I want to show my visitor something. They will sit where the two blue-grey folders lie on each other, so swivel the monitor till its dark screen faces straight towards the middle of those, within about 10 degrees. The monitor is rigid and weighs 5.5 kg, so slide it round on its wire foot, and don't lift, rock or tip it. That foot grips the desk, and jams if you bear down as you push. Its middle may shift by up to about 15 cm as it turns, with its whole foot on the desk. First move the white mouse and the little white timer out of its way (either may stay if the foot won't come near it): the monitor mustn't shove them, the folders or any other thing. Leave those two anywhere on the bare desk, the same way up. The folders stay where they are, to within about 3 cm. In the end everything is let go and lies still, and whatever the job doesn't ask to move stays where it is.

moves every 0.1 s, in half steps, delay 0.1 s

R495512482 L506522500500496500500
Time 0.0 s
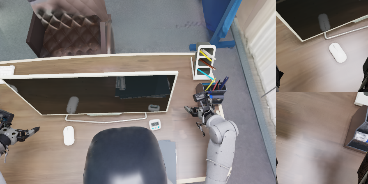C566 R566763355475558578595500531121e569755234 L371723319526557578594504465121e379733210

R491524462 L512544500500490500500
R482538446496502500490 L520562497498488496492e535510455
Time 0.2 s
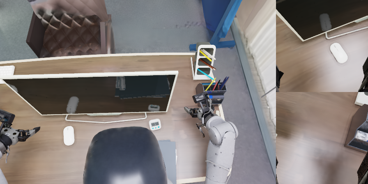C566 R565765351474557578595499532121e567755230 L372727319523557579595505469121e382735208

R476544443496502500490 L524568495498488496492e537504449
R475540449496502500493 L520572491496488498495
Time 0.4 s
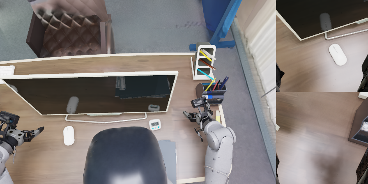C566 R564767347475558578595499531115e565755226 L373731319521556580596504473116e385736205

R459540457496500500494 L522568495498488498494
R445536468498500502495 L524568497498486498494
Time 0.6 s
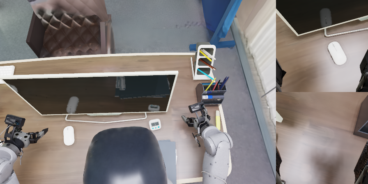C566 R560772342476559577595498530109e562755219 L375740318515557581598504478112e392739201

R439536470496502502500 L526570495498486496500
R435534476 L526570495500488496494
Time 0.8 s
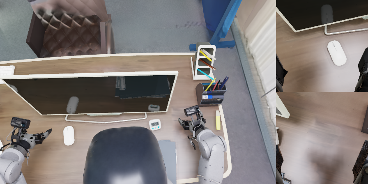C566 R556775340477560577595499530107e559754216 L376745318512557581598504483109e396741200

R429532480496500502500 L524570495498486496494
R431532482 L524570495498486496500
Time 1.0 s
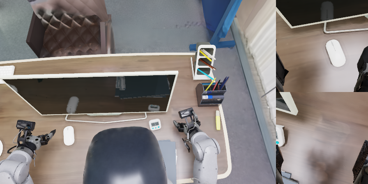C566 R548779337478561576596499529107e555754212 L379754318507557582599503490104e405743198

R432528484498500502494 L526568497500488496494
R430530484496502502494 L526572495498486496494
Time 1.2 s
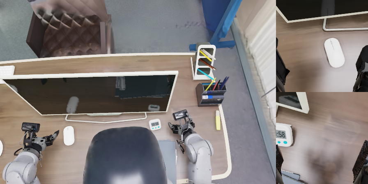C566 R542782336478561576596499529105e551753210 L381761318503557582600503494101e411744196

R428530486 L524572495498486496500
R430528488496500502500 L526572497498488496494e544500487
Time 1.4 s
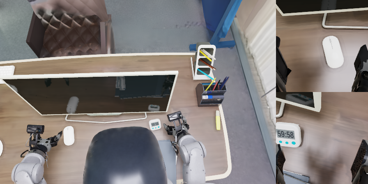C566 R536784335478562576596499528102e549753209 L382766317500557582600502499098e415744195

R432528486 L524574495498486496494e542498489
R436526488 L526572495498488496500
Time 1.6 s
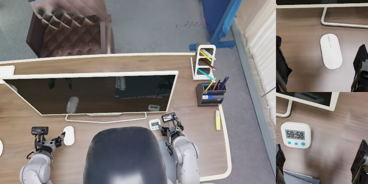C566 R530787334479562575596500528102e546753208 L384773317496557582600502504094e420745194

R452522489496500500500 L524566495498488496494
R468516493 L520556495498490496495
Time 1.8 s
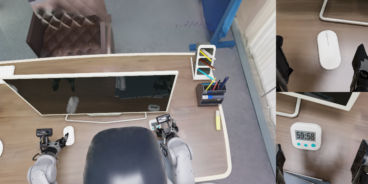C566 R524789333479563575596500528102e544752208 L386780317492558581600501509091e424744194

R476510495 L518546495498492496500
R482508497 L512536498498494498500
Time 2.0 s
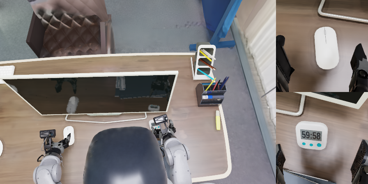C566 R521790333479563574596500527102e543752207 L387786317490558581599500513088e427745194

R486508496 L512530498498494498500
R492504498 L508518500
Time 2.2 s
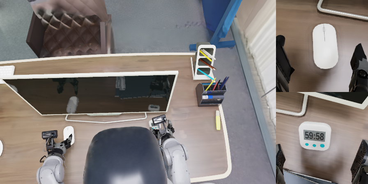C566 R520791332479563574596500528102e542752207 L388789316488559580599500515088e429745194

R496502498 L508514500
L504514500500498500500
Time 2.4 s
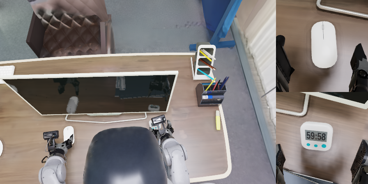C566 R519791332479563574596500528102e542752207 L389790316488559580599499515088e429745194

L506516500
L506512500500498500500
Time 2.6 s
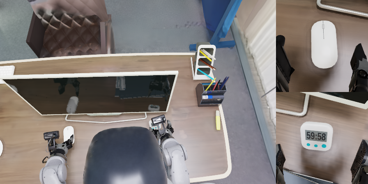C566 R519791332479563574596500528102e542752207 L389792316487559580599500516088e430745194

L506510500
L506512500500498498500
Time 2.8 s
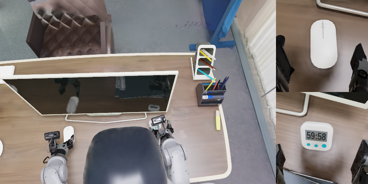C566 R519791332479564574596500528102e542752207 L389792316486559580599500517088e430745194

L504514500
L504510500500496500500
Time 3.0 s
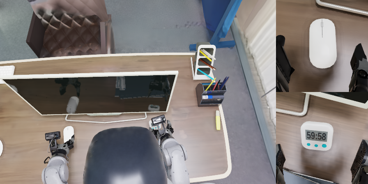C566 R519791332479564574596500527102e542752207 L390793316486559580598499518088e431745194

L504504500
L506502502
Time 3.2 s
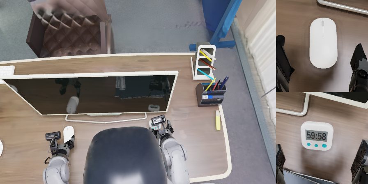C566 R519791332479564574596500527102e542752207 L390794316485559580598500519088e431745194

hold
hold
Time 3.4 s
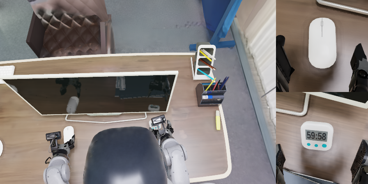C566 R519791332479564574596500527102e542752207 L390794316485559580598500519088e431745195

R488506498500508500500 L498524508
R476510499500516500500 L497544518
R470536503500510502500 L495552520
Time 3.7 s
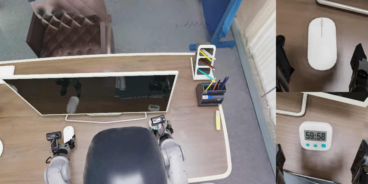C566 R518792332483564575597499523102e540752207 L390797317485559580598499519088e431745196

R480556509 L495544520
R494544506 L496526512
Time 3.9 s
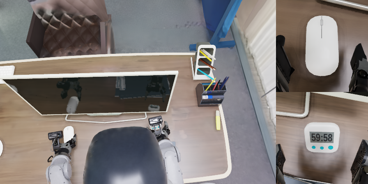C566 R515798333484563576598500520102e538752207 L389803320485559580598499519088e430747198

R500532508 L498518508
R502532512 L496520508
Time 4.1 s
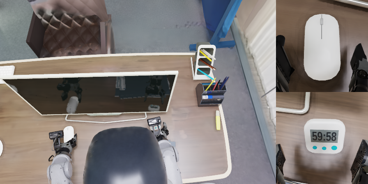C566 R514800333484564576598500520102e538752208 L389805320485559579598499519088e430748200

R502526508 L498516506
R504518508 L498504504
